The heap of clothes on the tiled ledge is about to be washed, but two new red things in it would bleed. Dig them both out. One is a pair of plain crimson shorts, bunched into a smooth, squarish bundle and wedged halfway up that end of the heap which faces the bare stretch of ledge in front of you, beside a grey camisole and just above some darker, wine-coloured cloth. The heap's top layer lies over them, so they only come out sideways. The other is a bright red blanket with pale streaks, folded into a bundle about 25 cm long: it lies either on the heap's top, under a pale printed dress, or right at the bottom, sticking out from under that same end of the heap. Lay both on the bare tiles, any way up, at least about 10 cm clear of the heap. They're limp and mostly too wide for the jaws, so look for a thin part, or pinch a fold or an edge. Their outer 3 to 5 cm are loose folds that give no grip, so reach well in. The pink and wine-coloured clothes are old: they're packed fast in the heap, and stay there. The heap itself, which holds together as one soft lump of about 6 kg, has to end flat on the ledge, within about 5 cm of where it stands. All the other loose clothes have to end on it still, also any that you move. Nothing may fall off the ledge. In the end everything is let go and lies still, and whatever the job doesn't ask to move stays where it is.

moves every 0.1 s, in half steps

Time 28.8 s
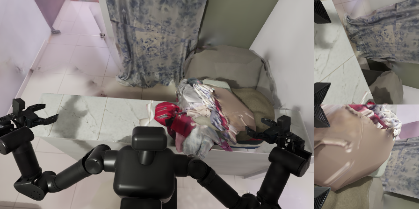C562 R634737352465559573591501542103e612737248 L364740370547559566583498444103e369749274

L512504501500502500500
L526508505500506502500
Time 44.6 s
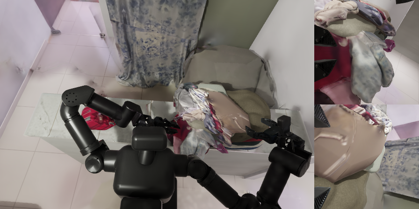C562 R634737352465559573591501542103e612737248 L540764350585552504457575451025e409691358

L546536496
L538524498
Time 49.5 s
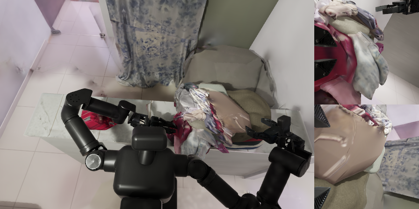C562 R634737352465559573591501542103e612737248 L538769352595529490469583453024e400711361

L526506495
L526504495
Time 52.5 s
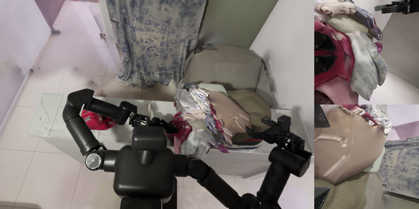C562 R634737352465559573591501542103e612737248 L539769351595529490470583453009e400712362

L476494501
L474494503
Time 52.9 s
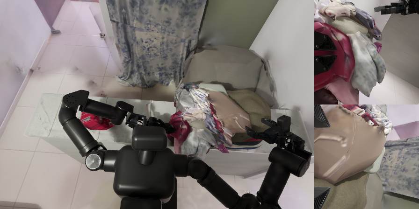C562 R634737352465559573591501542103e612737248 L534768351595529490470583453009e395712358

L474494503
L472492503
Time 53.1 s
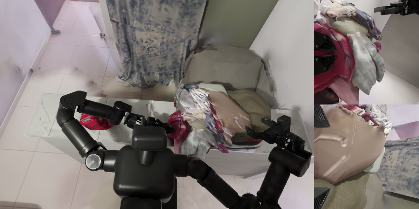C562 R634737352465559573591501542103e612737248 L531767351595529490470583453009e393712357

L468490503
L462490504
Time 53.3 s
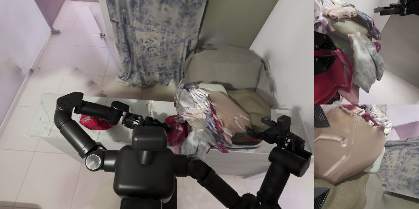C562 R634737352465559573591501542103e612737248 L528766350595529489469583453009e389712354

L458488506e452512460
L454490510e452514456
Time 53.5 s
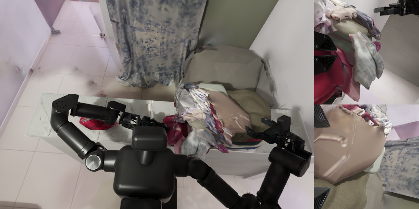C562 R634737352465559573591501542103e612737248 L524766351595529489469583453009e385713350

L455490514502498500491
L441496527502494506491
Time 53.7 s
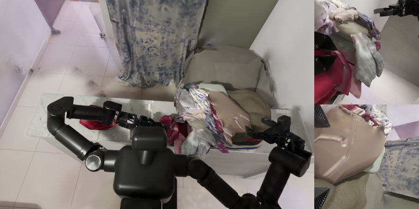C562 R634737352465559573591501542103e612737248 L519765352595531490468582453009e380714345

L428498537502492510491
L420496542502492510491
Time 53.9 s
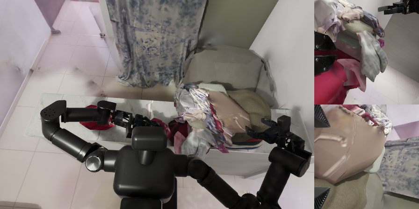C562 R634737352465559573591501542103e612737248 L512766354593535491465581453009e375715338

L418496548502490510492
L418496552504488510492
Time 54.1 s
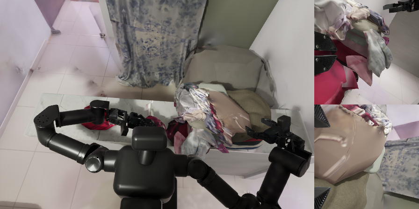C562 R634737352465559573591501542103e612737248 L504766358592539493463580453008e370717331

L420494550504490510492
L420494550502490510492
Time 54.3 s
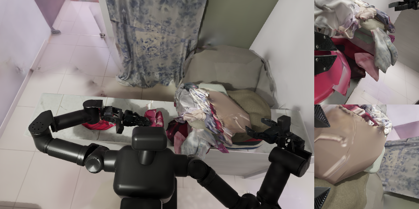C562 R634737352465559573591501542103e612737248 L496766361590543496460579452008e367720324

L418496550502490510492
L418498548502490510492
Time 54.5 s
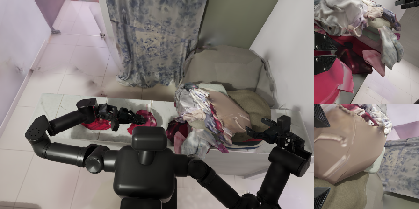C562 R634737352465559573591501542103e612737248 L487766365588547498458577452008e365723318

L420500546502490510492
L432506539502492508492
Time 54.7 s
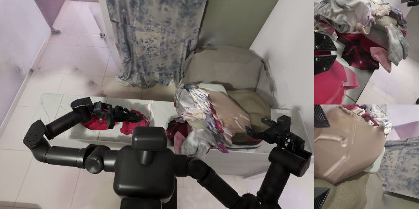C562 R634737352465559573591501542103e612737248 L480767369586550500456575451008e364726314

L441510535502494506492
L449520526
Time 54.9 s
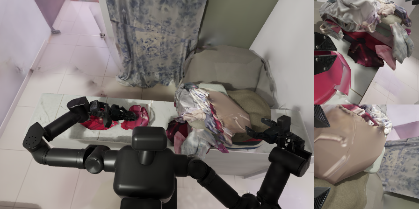C562 R634737352465559573591501542103e612737248 L475768372586552502455575451008e363728312

L455526524
L459536518
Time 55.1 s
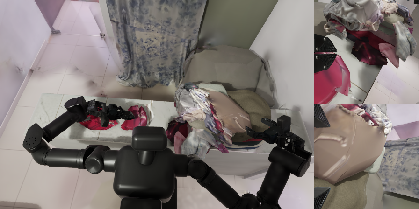C562 R634737352465559573591501542103e612737248 L471771373586552502456575452001e363729311

L461542516
L470536511
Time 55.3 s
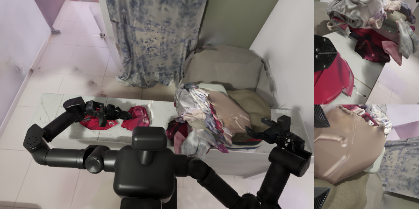C562 R634737352465559573591501542103e612737248 L467774375586552502456575451000e363729311

L478530509
L488516505
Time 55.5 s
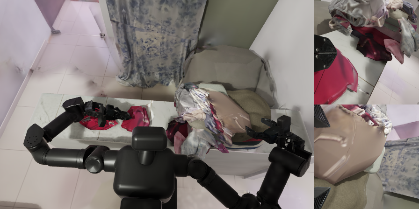C562 R634737352465559573591501542103e612737248 L466776375586552503456575451000e363729311

L494510502
L498504500
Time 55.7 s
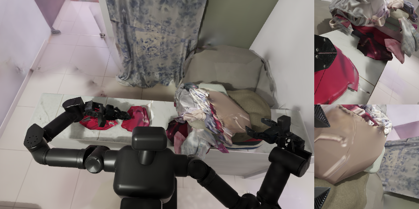C562 R634737352465559573591501542103e612737248 L465777376585552503456575451000e363729312

L496504500
L496504500
L496504500
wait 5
L494492500500500500514
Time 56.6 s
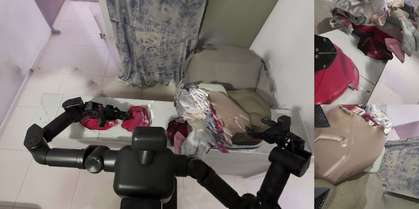C562 R634737352465559573591501542103e612737248 L465777375585552502455575451000e363729311

L488482501500500500508
L476456503502500498522
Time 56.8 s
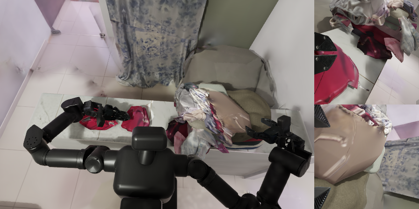C562 R634737352465559573591501542103e612737248 L463775375585553501455574450008e363730310

L464438504502500498517
L456428506504498498534
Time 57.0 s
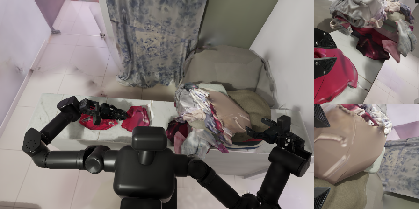C562 R634737352465559573591501542103e612737248 L459769374585552501455574450022e363732307

L454424504504498498526
L460432504504498498531
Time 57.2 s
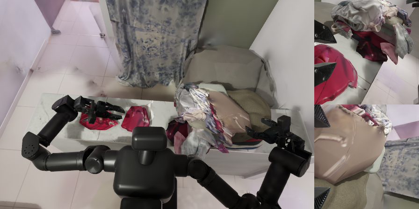C562 R634737352465559573591501542103e612737248 L455763374585552501455574450041e362733304

L466442506504498498519
L478460505502498500516
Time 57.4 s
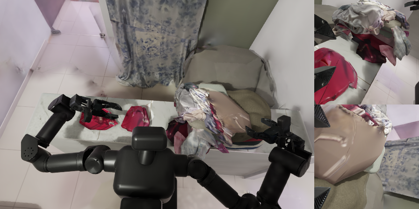C562 R634737352465559573591501542103e612737248 L452758374585552502456575451054e362734303

L486474505502498500509
L494486502502500500505
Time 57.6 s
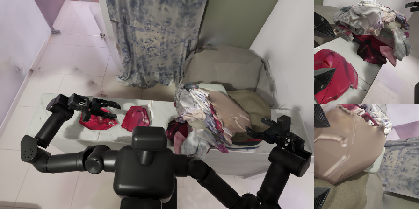C562 R634737352465559573591501542103e612737248 L450756375585552502456575451060e362734302

L498492502
L500494502
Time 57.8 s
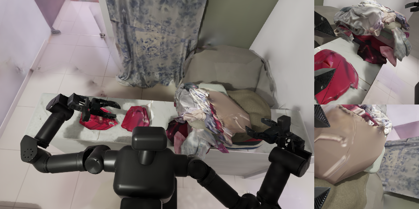C562 R634737352465559573591501542103e612737248 L450756375585552502456575451060e362735302

L502494500
L502494500
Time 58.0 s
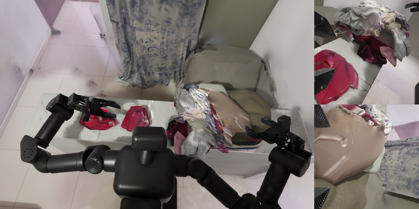C562 R634737352465559573591501542103e612737248 L450756375585552503456575451060e362734302

hold
hold
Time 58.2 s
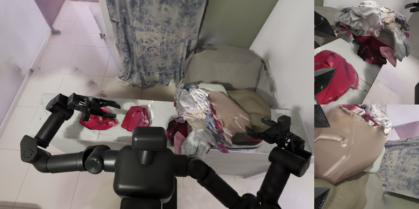C562 R634737352465559573591501542103e612737248 L450755375585552503456575451060e362734302

hold
hold
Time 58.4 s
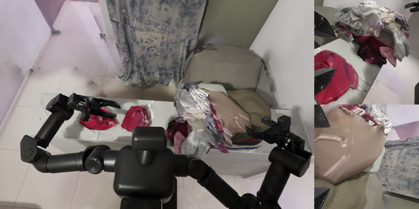C562 R634737352465559573591501542103e612737248 L450755375585552503456575451060e362734302

hold
hold
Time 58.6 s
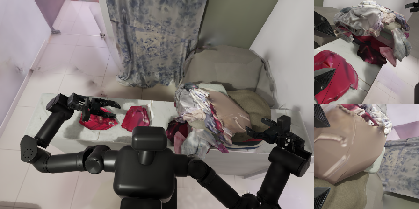C562 R634737352465559573591501542103e612737248 L450755375585552503456575451060e362734302

hold
hold
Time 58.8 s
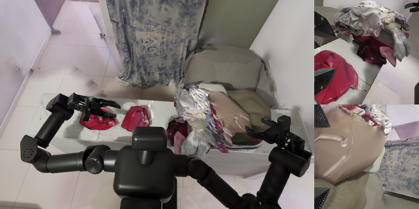C562 R634737352465559573591501542103e612737248 L450755375585552503456575451060e362734302

hold
hold
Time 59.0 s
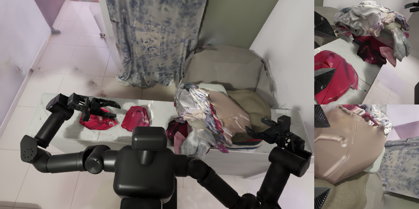C562 R634737352465559573591501542103e612737248 L450755375585552503456575451060e362734302

hold
hold
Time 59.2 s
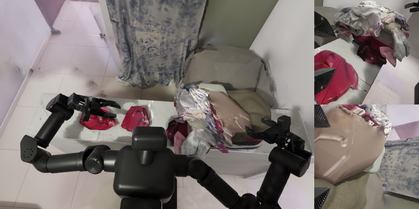C562 R634737352465559573591501542103e612737248 L450755375585552503456575451060e362734302

done
